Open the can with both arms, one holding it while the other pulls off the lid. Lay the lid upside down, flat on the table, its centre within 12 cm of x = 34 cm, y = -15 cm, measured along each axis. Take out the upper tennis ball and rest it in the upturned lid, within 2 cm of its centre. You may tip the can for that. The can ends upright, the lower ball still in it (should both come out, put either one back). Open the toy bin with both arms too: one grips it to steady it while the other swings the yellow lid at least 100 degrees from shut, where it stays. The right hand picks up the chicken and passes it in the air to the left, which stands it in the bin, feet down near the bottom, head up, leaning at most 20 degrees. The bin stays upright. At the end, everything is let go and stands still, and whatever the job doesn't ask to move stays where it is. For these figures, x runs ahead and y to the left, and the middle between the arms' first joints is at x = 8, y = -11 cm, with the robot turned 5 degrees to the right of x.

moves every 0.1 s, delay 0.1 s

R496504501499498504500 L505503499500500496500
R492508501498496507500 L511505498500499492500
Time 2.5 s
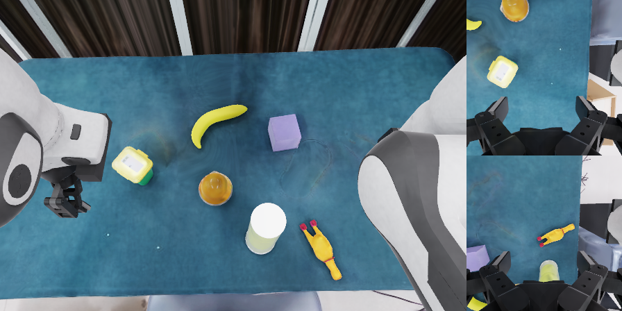C567 R558642294500600496499496400085e557555178 L432641298499600499499499400085e431556180

R482518502496492515500 L524511496500498484500
R472528503494488523500 L535517495501498476500
R464538505492484530500 L545524492501498470500
R461544508491483533500 L550528490502497466500
R460547509490482534500 L553530488502497464500
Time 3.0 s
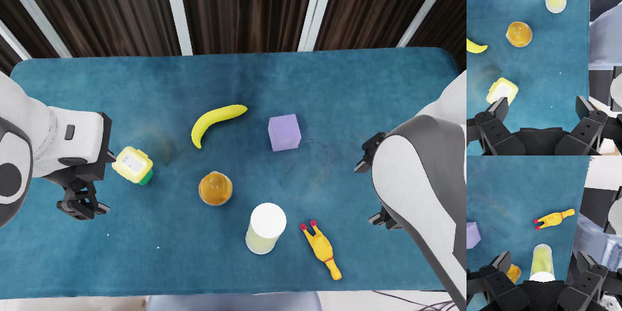C567 R549648293475596489516493401085e561552187 L444645297526597500503499400085e427556180

R459548510489482534500 L554530488502498463500
R460547512489481534500 L555529487502499463500
R460545514490481534500 L555528487502499463500
R463545514489481533500 L555528488502500464500
R465546514489482532500 L554529489501500464500
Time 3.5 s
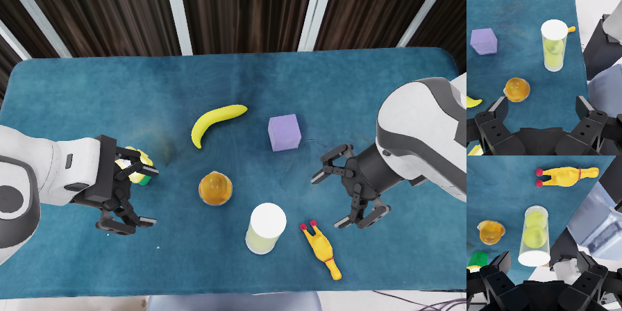C567 R535663294441575470541495409085e564549214 L464653293569573504505501400085e416556185

R470549512489486529500 L553531490500500465500
R475552510488489527500 L551533491500500466500e492479586
R481554507488493524500 L549535492500500468500e517476607
R486554504488496522500 L548537493500501469500
R491546504490499518500 L544536495500502471500
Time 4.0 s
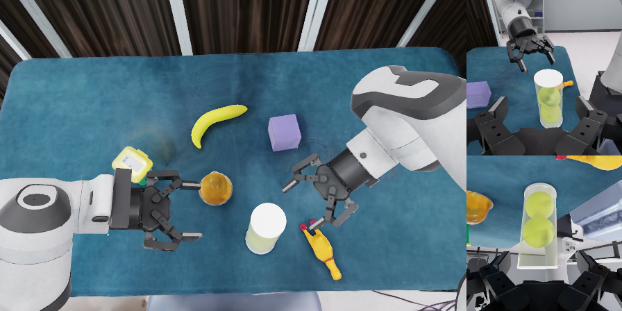C567 R526678294428551453554499416085e557555246 L483659289594534506506501400085e410553204

R494537504491500515500 L540537500500502474500
R496522506494501511500 L529537505501502482500
R496511507497501508500 L522538506501502488500
R496502508499502505500 L512532506501502495500
R495498507500502504500 L507521505
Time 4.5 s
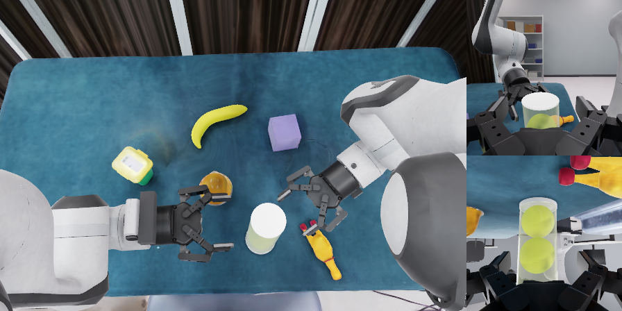C567 R525690293423536448555497417085e554566265 L496666287600501506506500400085e438552242

R495497506501502504500 L503510504
R495498505500502504500 L503500504
R497499503500501503500 L503496503
R499501502 L503496502
R500502501 L503497501
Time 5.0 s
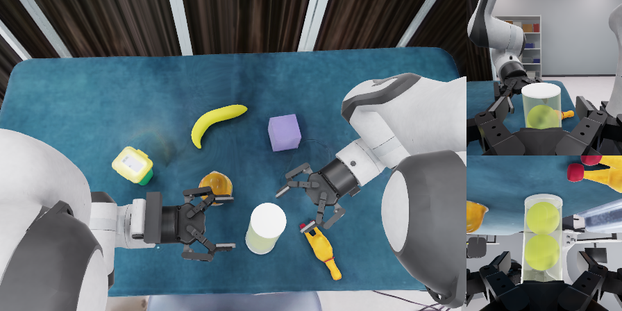C567 R524689295421534449554499416085e554567265 L497671288600501504504500400085e448557251

R500503500 L502499500
R500503500 L502499500
R500502500 L501500499
hold
hold
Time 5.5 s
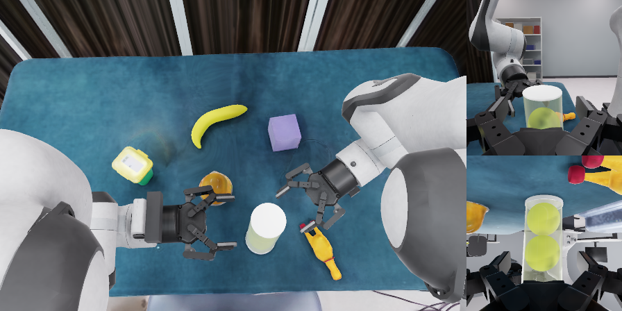C567 R524690295421534449554500416085e555568266 L497670288600500505505501400085e448557251

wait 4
R497501497 L503501500
R495502496 L506501501
R489504492 L514502501
R483507488499501499500 L520503501
R478510484 L526505501
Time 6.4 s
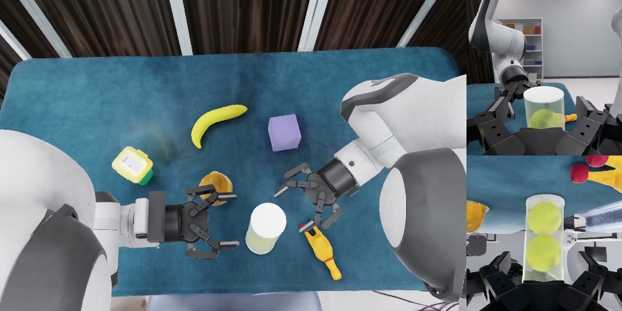C567 R522690295421533449554500416085e554568266 L499670288600500506506501400085e449557250

R476513481 L529507502
R475514480500501497500 L529508502
R476514480500500497500 L528510503498501502500
R479513481500500497500 L524510503498501503500
R482511483501500497500 L521510503498501503500
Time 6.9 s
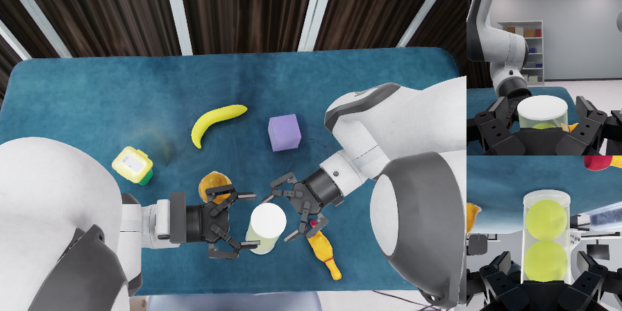C567 R514693290420532449554498416085e552568266 L510669288600498506506502400085e452557249

R485510486501500497500 L517510503498501503500
R488509487501500497500 L515509503497501503500
R491508489 L512509503497501503500
R493507491502500498500 L509509503497501503500
R495506493502500498500 L506508503497501502500
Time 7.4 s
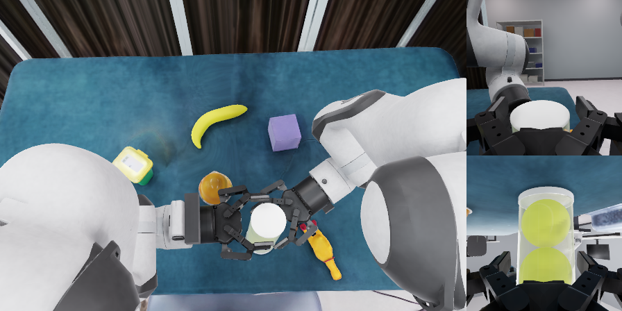C567 R509695287420532448554497416085e550568266 L515670288600498506506502400085e455557248

R497505494502500498500 L504508503497501502500
R498505494502500497500 L502508504497501502500
R498505494502500497500 L502508504497501503500
R498504494 L502508504497501503500
R498502494 L502508503498501502500
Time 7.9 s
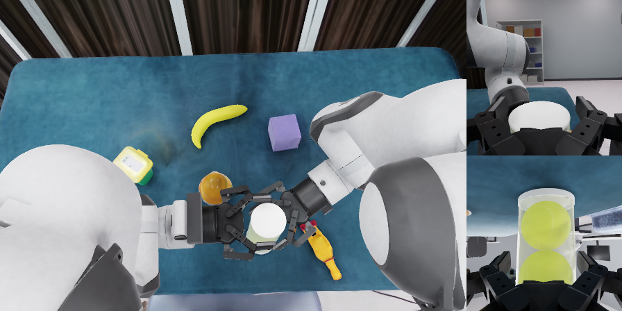C567 R508696286421533449554498416085e550568266 L516670288600498506506501400085e455557248

R499500496 L502506502
R500497499 L501505501
R502496501 L500503500
R502495502
R502495502
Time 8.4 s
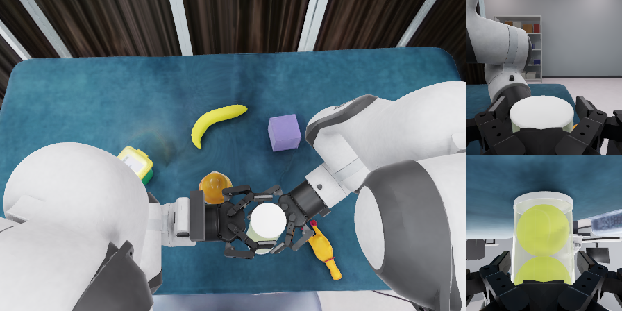C567 R508697285421534448554498416085e549568266 L517673289600501504504500400085e457558249

R501496500 L499497500
R500498499 L499497500
L499497500
L499497500
L499497500
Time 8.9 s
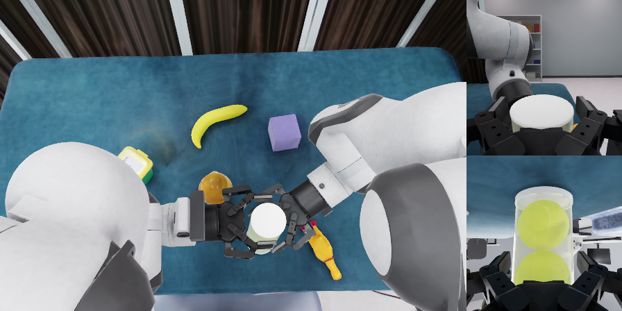C567 R508696285421535449554498416085e549567264 L517673289600501504504500400085e457558249

L499497500
L499497500
L499498500
L499498500
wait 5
R500501501499500500460 L499499500500500500460
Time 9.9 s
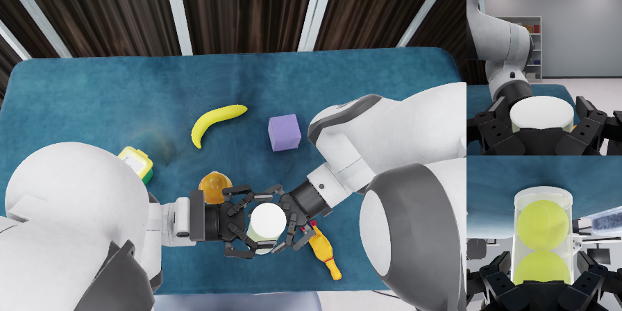C567 R508696285421535449554498416085e549567264 L517672289600500505505500400085e457558249

R500501501499500500460 L499499500500500500460
R500501501499500500460 L499499499500500500460
R501501500499500500460 L500499499500500500460
R501501500499500500460 L500499499500500500460
R500502499499500500460 L500499499500500500460
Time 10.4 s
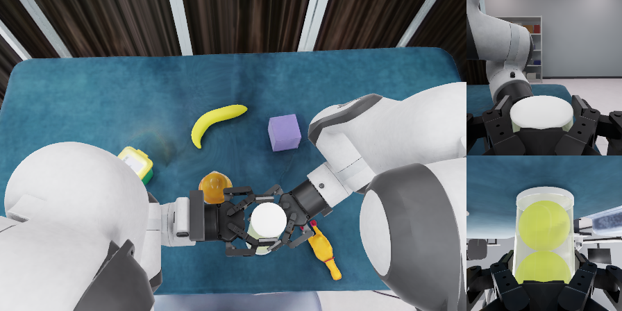C567 R508696285421535449553498415069e549567264 L517672289600500505505500400075e457558249

R500502499499500500460
R500502499
R500502499
R500502499
R500502499
R500502499 L500495499
R500503500 L500491499
R500504499 L500482499
R501505499 L500474499
R501505500 L500467499
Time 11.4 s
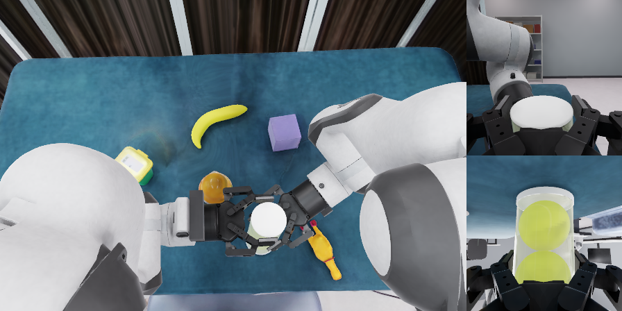C567 R508696285421535449553498415068e549567264 L517670289600500506506501400075e453556246

R501505500 L500465498
R501505500 L499471496
R501505500 L499478494
R501505500 L500489494
R501505500 L500498494499502502490
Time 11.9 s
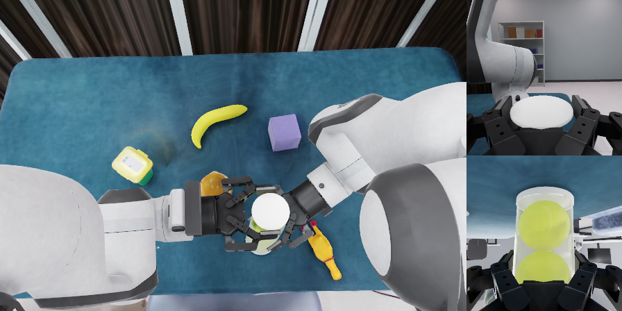C567 R508696285421535449553498415068e549567264 L516658290600498507507501400075e441551238

R501505500 L500504495499502503490
R501504500 L501507496499503503490
R501504500 L501507497499503503490
R501504500 L501507497499503503490
R501504500 L501506498499502502490
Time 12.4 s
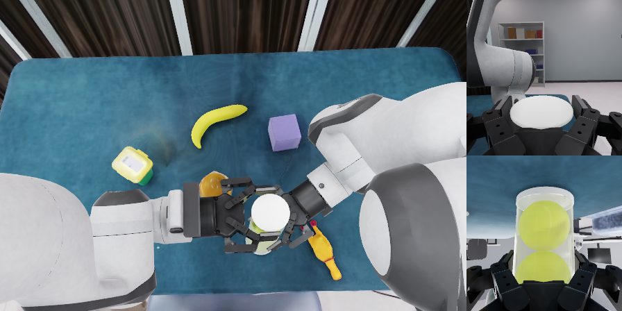C567 R508696285421535449553498415068e549567264 L516658289600498506506501400075e438550236

R501504500 L502504500
R501504500 L502503501
R501504500 L501503501
R501504500 L501502502
R501504500 L500502503
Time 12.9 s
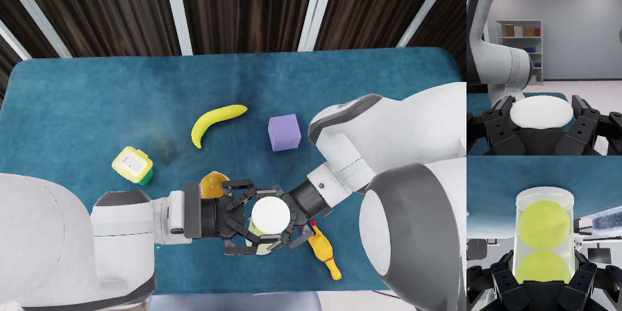C567 R508696285421535449553498415068e549567265 L516658288600499505505500400074e438550236

R501504500 L500502503
R501504500 L500502502
R501504500 L500503501
R501504500 L500503500
R501504500
R501504500
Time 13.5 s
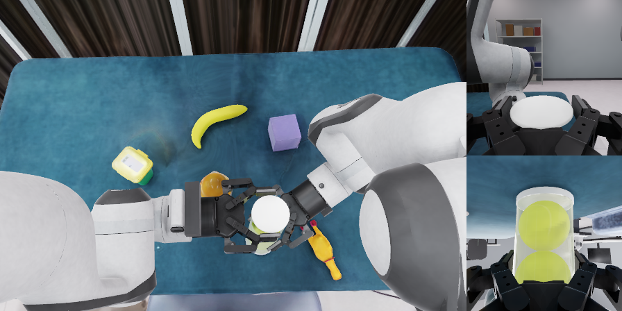C567 R508696285421535449553498415068e549567265 L516659289600500505505500400074e439550237

R501504500
R501504500 L501498500
R501504500 L501498499
R501504500 L501498499
R501504500 L493499499493500501490
R501504500 L485499499487499501490
R501504500 L467500499472498504490
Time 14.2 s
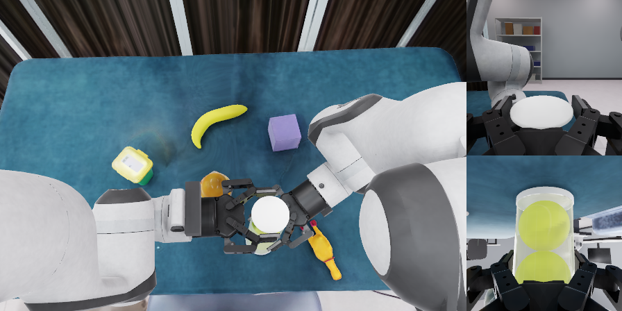C567 R508696285421535449553498415068e549567265 L516660289600501504504497400074e438550237

R501504500 L450501500461496506490
R501504500 L441500500451493507490
R501504500 L439498499446489506490
R501504500 L449502496443485505490
R501504500 L459507493441483505490
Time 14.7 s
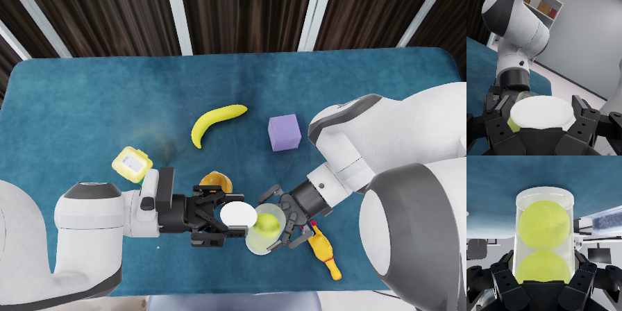C567 R508696285421535449553498415068e549567265 L499664290599514503510445417074e430549233

R501504500 L470514491440482505490
R501504500 L475519491439482506490
R501504500 L477522492439482506490
R501504500 L477524493439482507490
R501504500 L479526494440480507490
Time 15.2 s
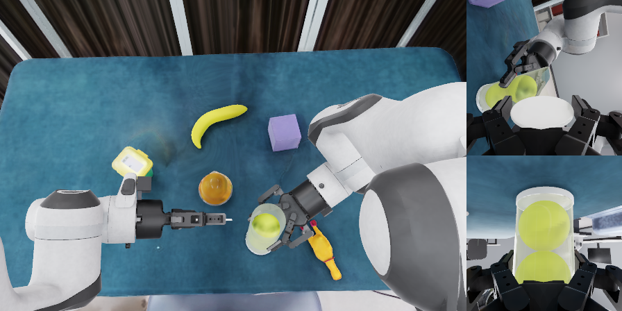C567 R508696285421535449553498415068e549567265 L488671289596528506528405485074e423549228

R501504500 L481530495440478507490
R501504500 L485535495441475507490
R501504500 L489540495442473508490
R501504500 L492544496442471509490
R501504500 L495545497443469510490
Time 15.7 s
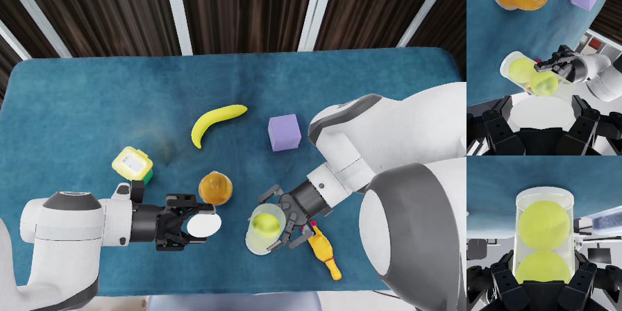C567 R508696285421535449553498415068e549567265 L482681288591540507528427562074e427549231

R501504500 L496546498445470510490
R501504500 L497545499447471510490
R501504500 L497546502456476509490
R501504500 L496547503465481508490
R501504500 L497546503479488506490e544523546
